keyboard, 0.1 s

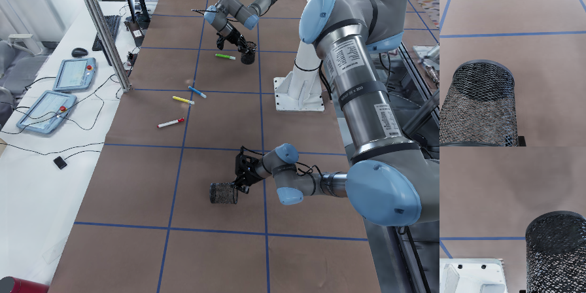R 157 924 1281, 71 71 -5, 8 0 100, 8. L 46 988 476, -57 82 3, 7 1 100, 8. Camera 1067, -1 83 56, 100 1 0

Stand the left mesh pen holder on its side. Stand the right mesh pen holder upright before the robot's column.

R> a12 s26 x6 L> a1 f4 w1 j1 x5
